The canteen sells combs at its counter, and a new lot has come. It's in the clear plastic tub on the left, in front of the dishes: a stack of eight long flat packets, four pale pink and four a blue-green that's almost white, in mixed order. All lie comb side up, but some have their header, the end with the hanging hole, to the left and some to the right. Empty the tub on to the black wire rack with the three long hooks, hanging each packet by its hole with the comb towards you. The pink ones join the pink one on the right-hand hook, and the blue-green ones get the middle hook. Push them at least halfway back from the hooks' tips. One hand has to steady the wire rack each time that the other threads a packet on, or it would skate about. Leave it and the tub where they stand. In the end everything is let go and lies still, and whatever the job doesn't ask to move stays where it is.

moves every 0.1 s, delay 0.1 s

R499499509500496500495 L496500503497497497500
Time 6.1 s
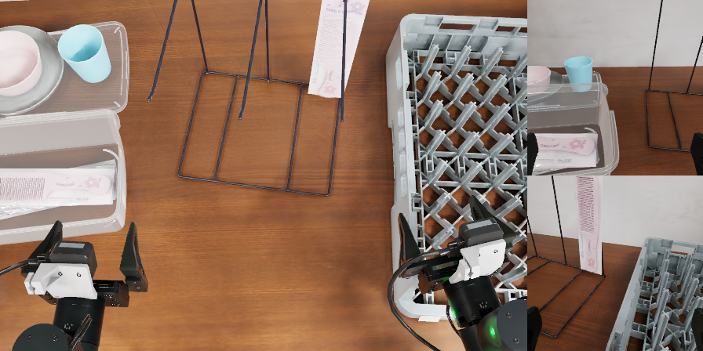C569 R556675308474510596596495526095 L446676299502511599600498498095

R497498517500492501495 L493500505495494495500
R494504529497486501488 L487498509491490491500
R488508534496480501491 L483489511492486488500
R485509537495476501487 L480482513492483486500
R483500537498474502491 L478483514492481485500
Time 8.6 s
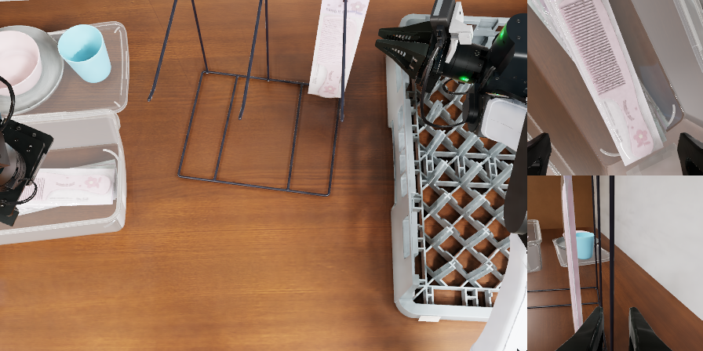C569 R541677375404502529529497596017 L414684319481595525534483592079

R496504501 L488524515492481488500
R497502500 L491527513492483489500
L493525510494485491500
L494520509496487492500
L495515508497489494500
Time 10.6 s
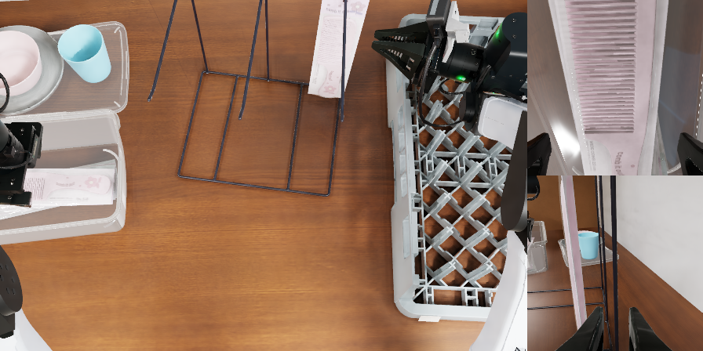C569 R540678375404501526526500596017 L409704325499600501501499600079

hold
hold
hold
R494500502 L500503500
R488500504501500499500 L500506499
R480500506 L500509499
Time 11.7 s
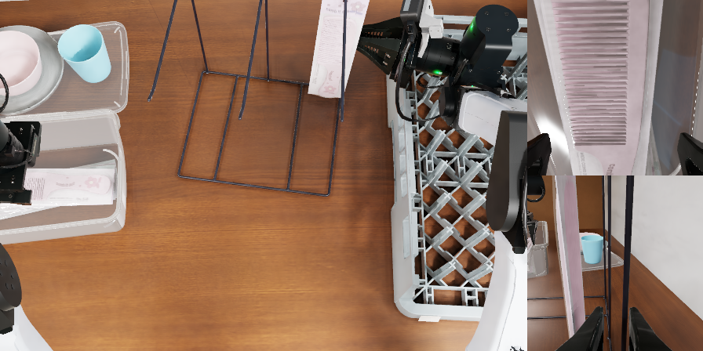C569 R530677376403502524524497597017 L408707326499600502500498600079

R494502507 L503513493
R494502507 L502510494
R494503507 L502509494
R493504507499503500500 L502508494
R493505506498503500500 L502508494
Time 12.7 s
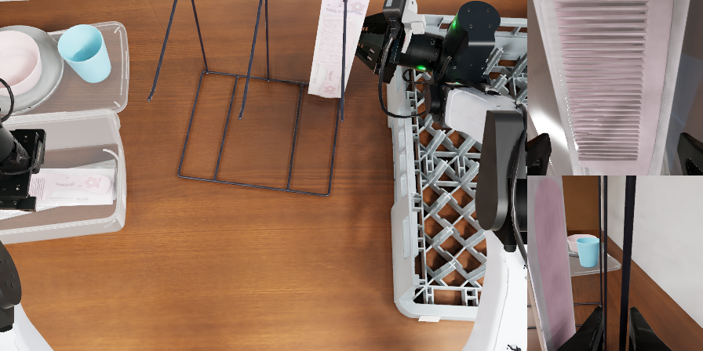C569 R525677378403501525525496597017 L409710324500600500500500600079

R502505504
R501504503
R501502502
hold
hold
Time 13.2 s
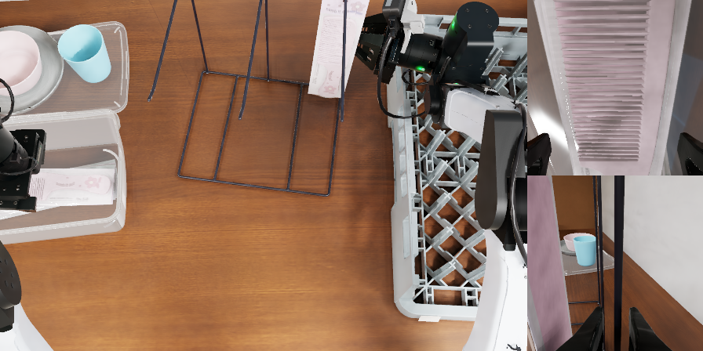C569 R525678379404502526526497596017 L409710324500600500500500600079

hold
hold
R500500500500500500483 L501500500500500500460
R500500500500500500483 L500500500500500500460
L500500500500500500460
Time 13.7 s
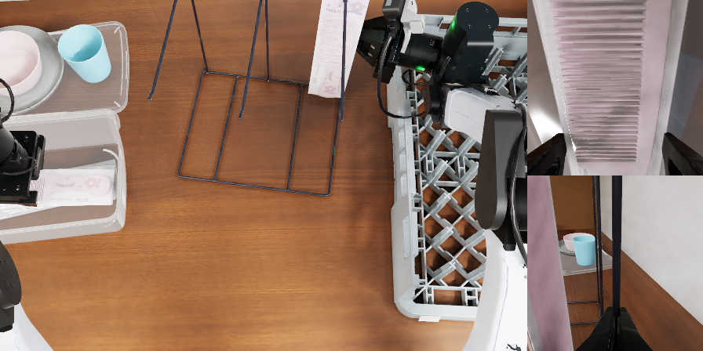C569 R525678379404502527527498596004 L409710324500600500500500600060

L501500500500500500460
L501500500500500500460
L500494500
L500488500
L499474503
L497459508
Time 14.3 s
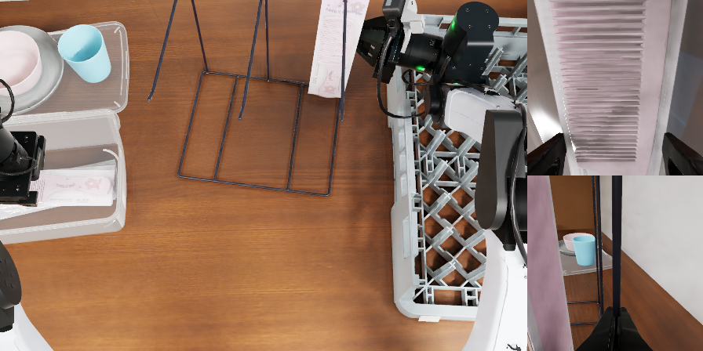C569 R525678379404502527527498596004 L409710323501600498500502600061

L494448516504500501490
L494459517505500502490
L498461509506501502490
L502458500504502502490
L503448498506503503490
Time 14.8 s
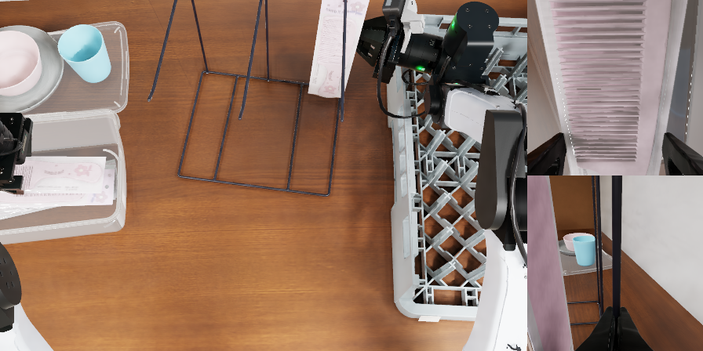C569 R525678379404502527527498596004 L409698324501600496500504600061

L501451505509502504490
L507451500514508507490
L514454492516513509490
L520458484517518511490
L522463483517520513490
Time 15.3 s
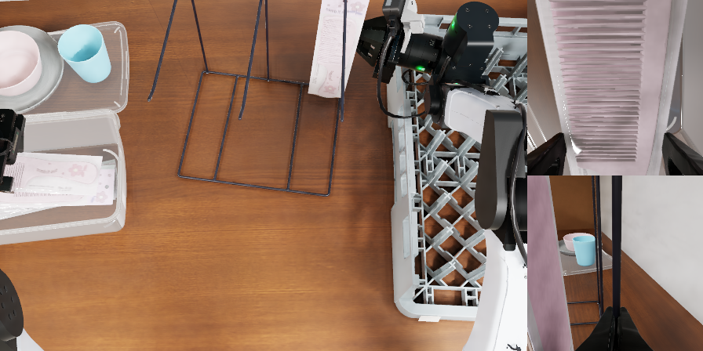C569 R525678379404502527527498596004 L411685321498600505507495600061

L522471482515521514490
L520476481514520514490
L520477482514520515490
L520477482514520515490
L521478483514520515490
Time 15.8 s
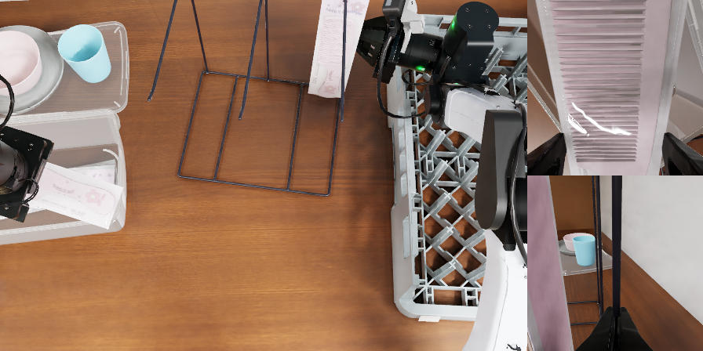C569 R525678379404502527527498596004 L421678315487595528534478592061

L522479483515520515490
L524481484515520514490
L525482485514520514490
L526484487514519514490
L527487488515518515490
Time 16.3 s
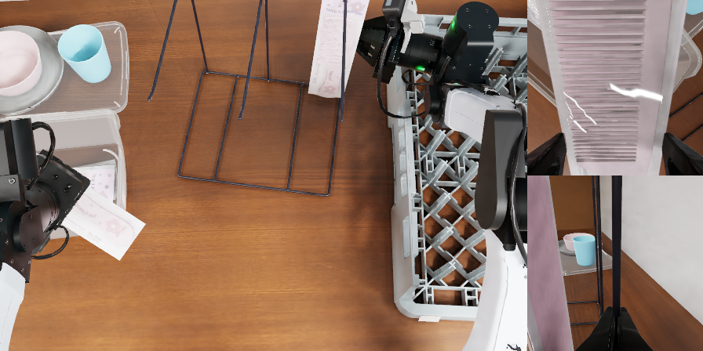C569 R525678379404502527527498596004 L433673309484586549561469573061

L529489488515518514490
L529489488515517514490
L530490490515516514490
L531492491516516514490
L531493492516515514490
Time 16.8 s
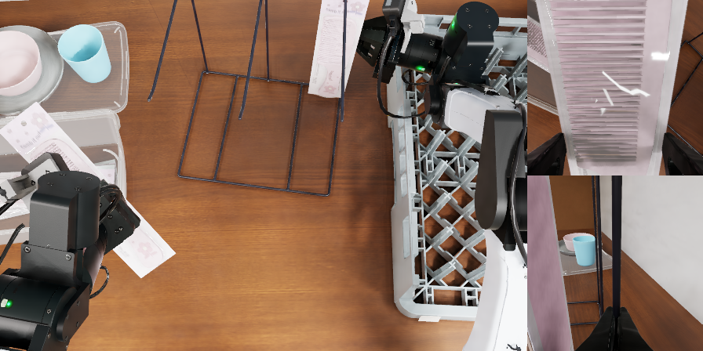C569 R525678379404502527527498596004 L448672305489572568583468546061

L531494492516514514490
L531495493517514514490
L531495493517513514490
L530495493517513514490
L530494494517513513490
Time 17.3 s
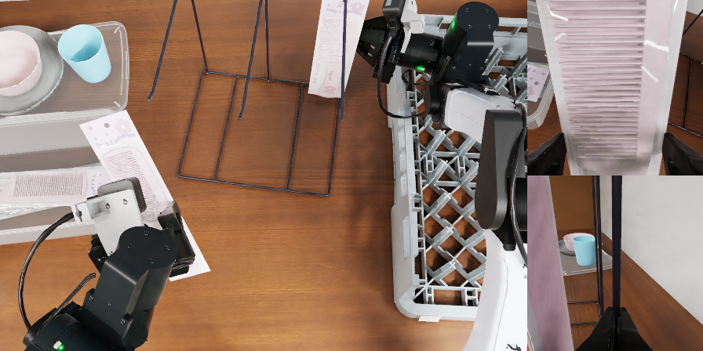C569 R525678379404502527527498596004 L466674303501557582596475516061

L530495494517513514490
L531496494517513514490
L532498494516514515490
L530500495515513515490
L519499496511509513490
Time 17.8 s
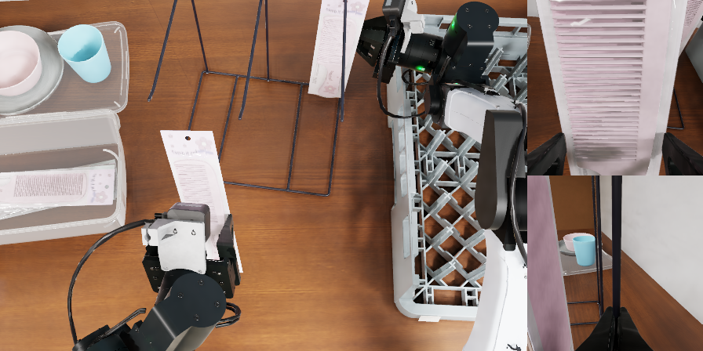C569 R525678379404502527527498596004 L483674301516538591598487489061

L511502505507506511490
L509500512506504507490
L510501514505504506490
L506502509503503505490
L503501508502502503490
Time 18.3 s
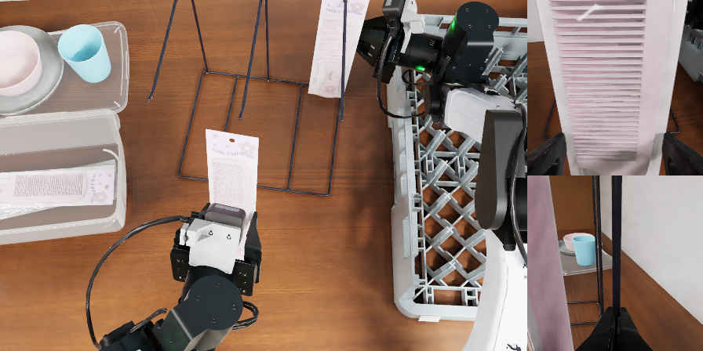C569 R525678379404502527527498596004 L490676304520532592598499479061

L501499509
L501498510
L501498509
L502497508
L502496508
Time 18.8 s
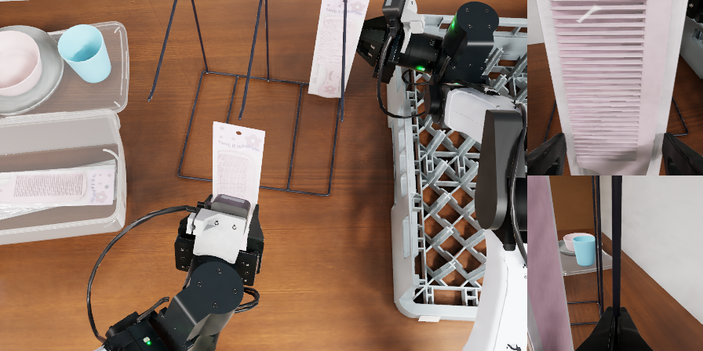C569 R525678379404502527527498596004 L490679308519533592598502479061

L503496508
L502494506
L502493504
L502490503
L502490502502501498490
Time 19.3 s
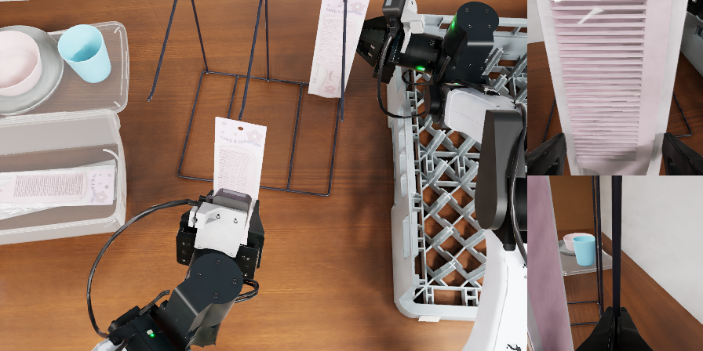C569 R525678379404502527527498596004 L490680310520534592598502478061

L502490502502500498490
L502490502502500498490
L501490502502500498490
L501490502502500498490
L501490502502500498490
L502491502
L502493502
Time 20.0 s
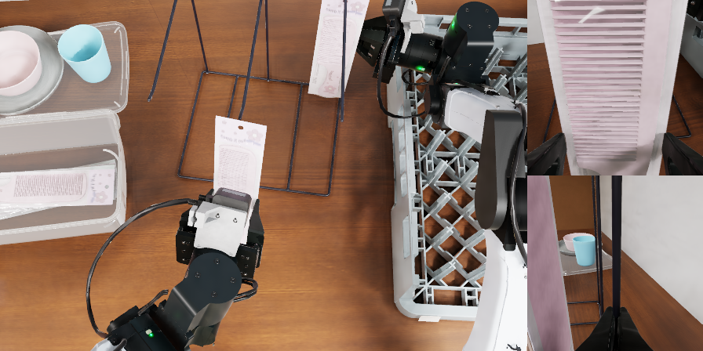C569 R525678379404502527527498596004 L490679310520533592597502478061

L501496501
L500498500
hold
hold
hold
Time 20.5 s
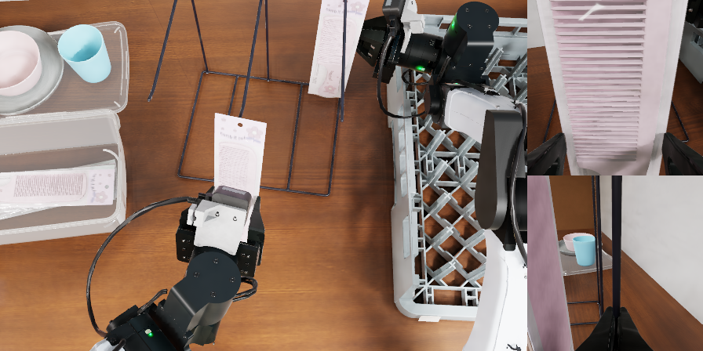C569 R525678379404502527527498596004 L491678310521532593598501478061

hold
L511500497
L523499493
L533500489
L537503486
L531504487499496500490
L530504488499495500490
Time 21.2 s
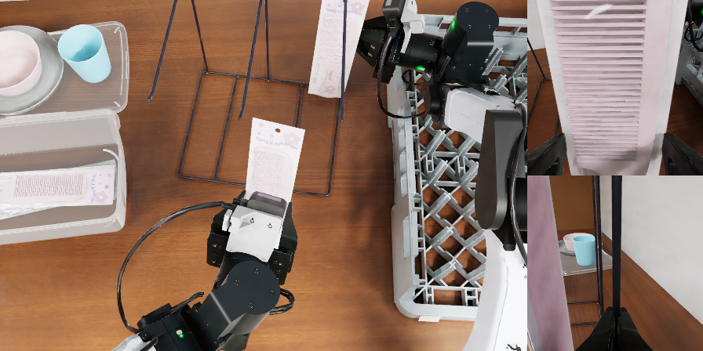C569 R525678379404502527527498596004 L503676308524531592597501474061

L529505488499494500490
L529505488500495500490
L516506492500495500490
L511508500500495501490
L510509505500496502490
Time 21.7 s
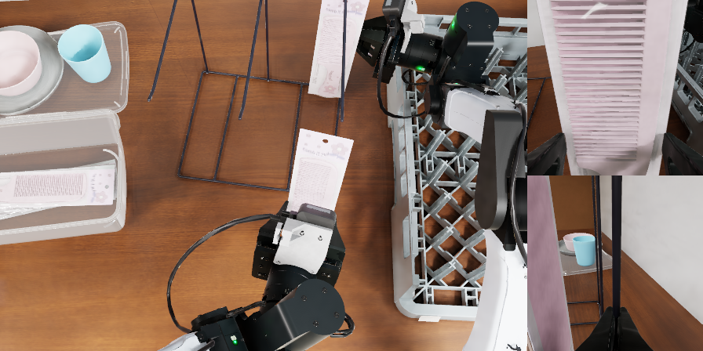C569 R525678379404502527527498596004 L515676305523531592597499476061

L512510506499497502490
L508509504
L505507506
L503509506
L503509507
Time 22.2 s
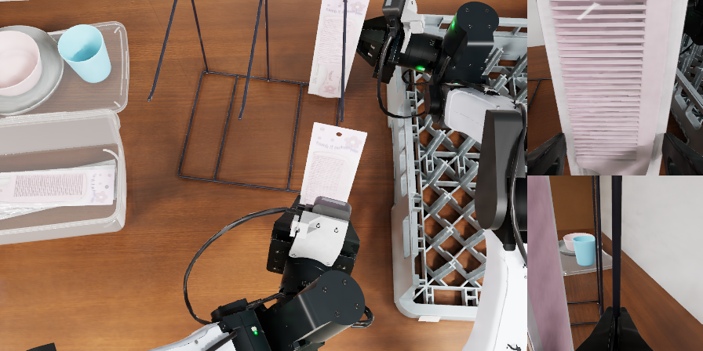C569 R525678379404502527527498596004 L520676307522531593597500477061

L501510508
L502510508
L503511508
L503510506499500503490
L501510503499500503490
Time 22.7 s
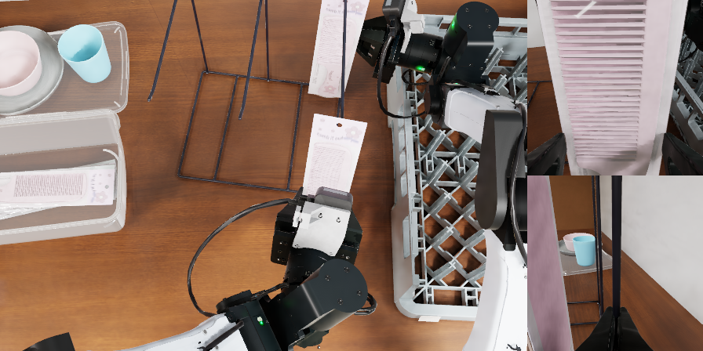C569 R525678379404502527527498596004 L520677311521530593598498479061

L501509501
L500509500
L500509500
L500509500
L500507500
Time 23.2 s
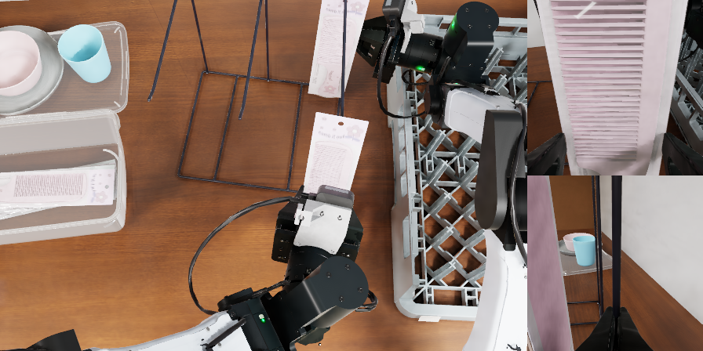C569 R525678379404502527527498596004 L521678311521531593598499478061

L500504500
L500502500
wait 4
L500502501
L500504503
L500504504
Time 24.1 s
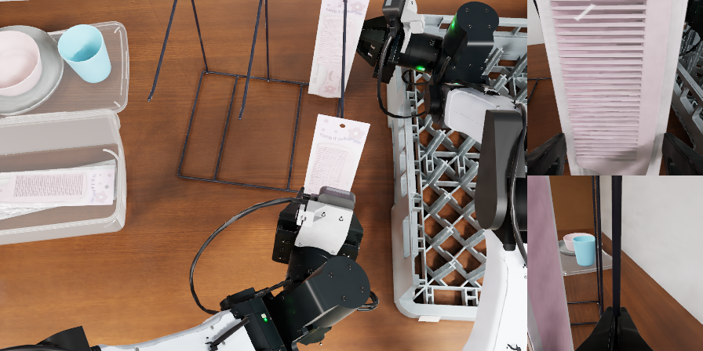C569 R525678379404502527527498596004 L521680311520532593598501479061

L499503504
L500502503
hold
hold
hold
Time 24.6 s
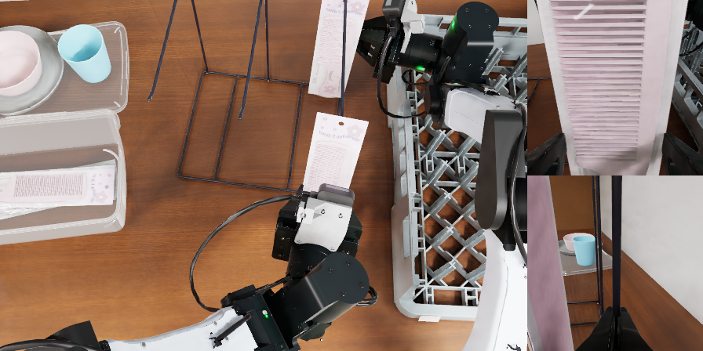C569 R525678379404502527527498596004 L521681312519532593598501479061

hold
hold
L501501502
L501502504
L501503505
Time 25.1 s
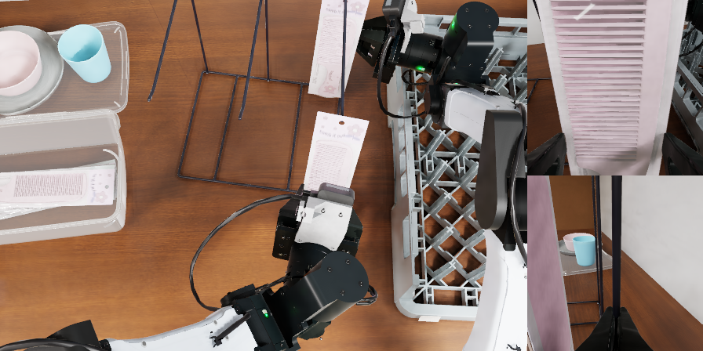C569 R525678379404502527527498596004 L521681313520532593598501479061

L502502506
L502501505
L502501505
L501500503
L501500502
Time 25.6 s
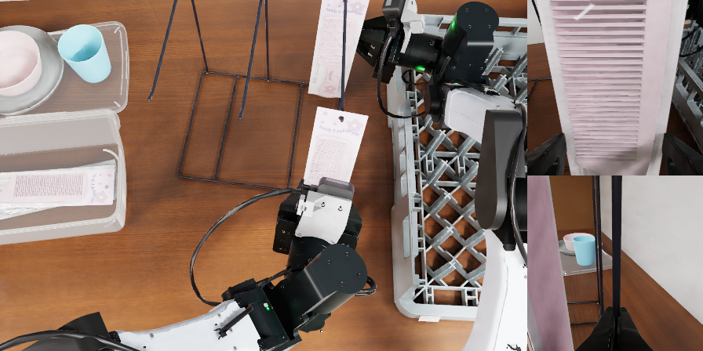C569 R525678379404502527527498596004 L521682315520532593598501479061

hold
hold
hold
L501500503
L502502506
L502504508
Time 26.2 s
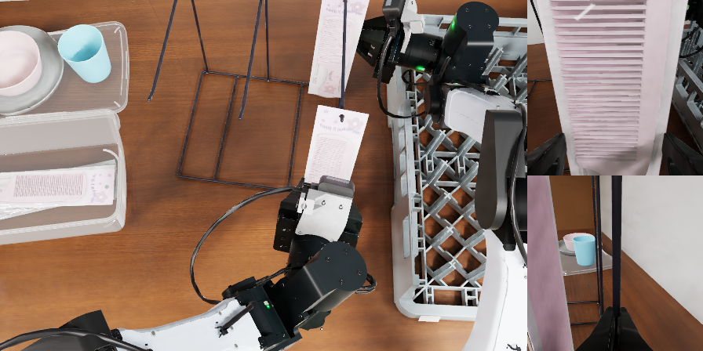C569 R525678379404502527527498596004 L521682316520532593598500479061

L502505508
L502504509501501500490
L502503511502501500490
L502503513503500501490
L503503515503500501490
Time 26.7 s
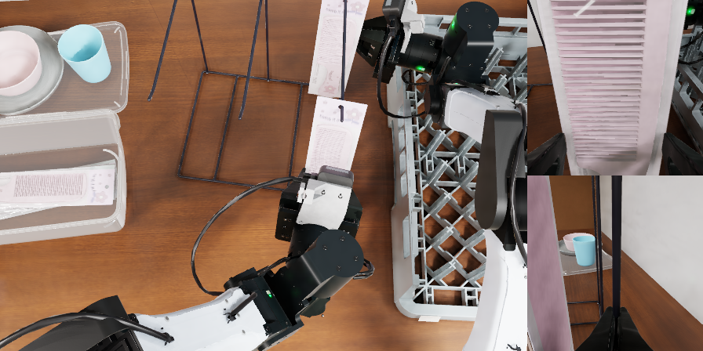C569 R525678379404502527527498596004 L522683320520530593598499479061

L503503518504500501490
L503503520505500500490
L504504522506500501490
L503504524506500501490
L503504525506499501490
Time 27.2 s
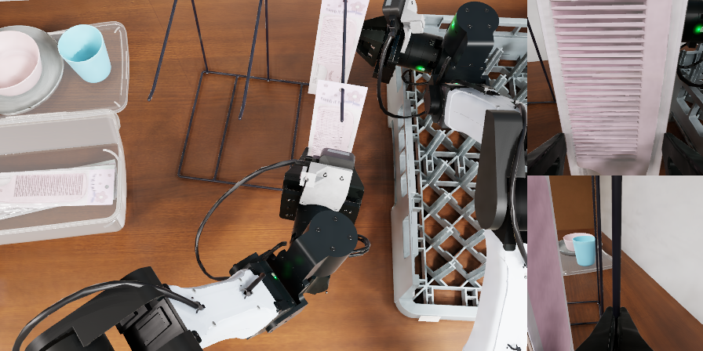C569 R525678379404502527527498596004 L523684329519521596598499480061

L503504525506499501490
L504504525506499501490
L504503525506500501490
L503503526506500501490
L503503526506500501490
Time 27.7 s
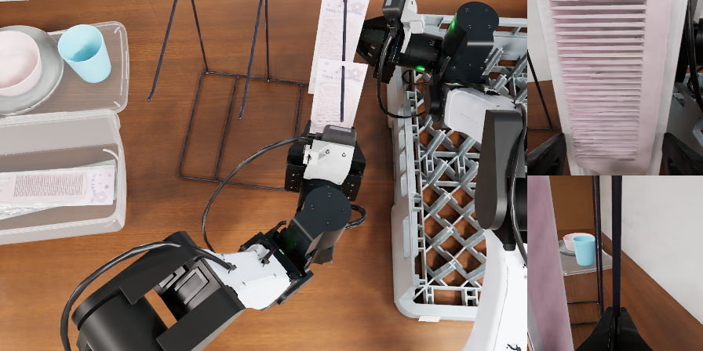C569 R525678379404502527527498596004 L524684341517511598599499483061

L503503524504500501490
L503503523503500501490
L503501521
L504501519
L503502518
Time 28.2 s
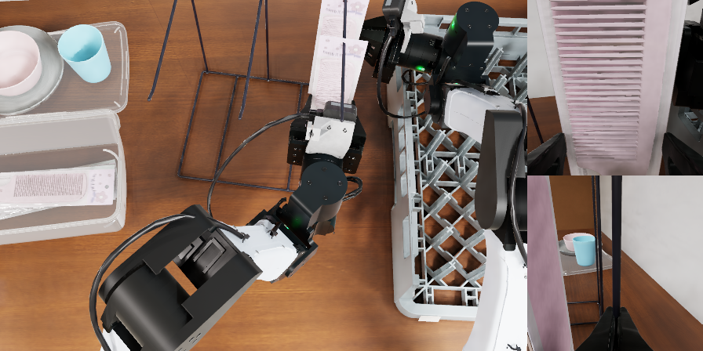C569 R525678379404502527527498596004 L525684351516505599599500484061

L503502517
L502503512
L502503510
L502503509
L502503509
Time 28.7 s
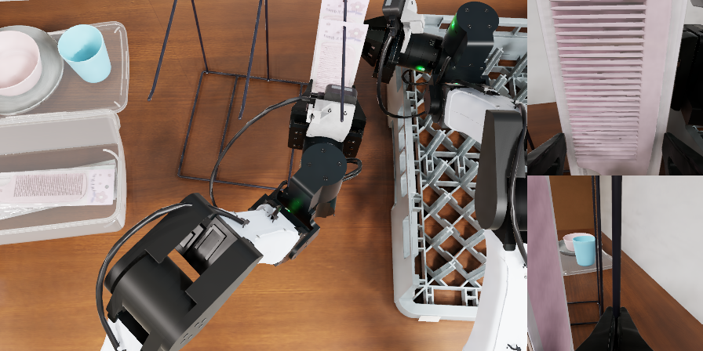C569 R525678379404502527527498596004 L525684357516504599599500484061

L502503509
L502503506
L502503506
L502503507
L502503505499501501517
